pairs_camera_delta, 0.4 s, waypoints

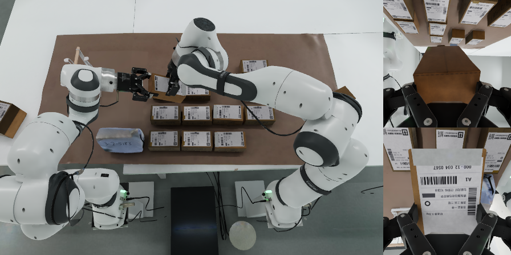R -101 -170 1004, -41 41 82, 6 91 -42, 79. L -143 -172 996, 92 4 39, -12 -92 38, 80. Camera 1135, -1 -37 -93

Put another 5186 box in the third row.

R: position x=+0 y=+1 z=+0 rotation rx=-0.2 ry=-0.1 rz=+0.0 grip=-41 | L: position x=+1 y=-1 z=-2 rotation rx=+0.4 ry=+0.0 rz=+0.0 grip=+8
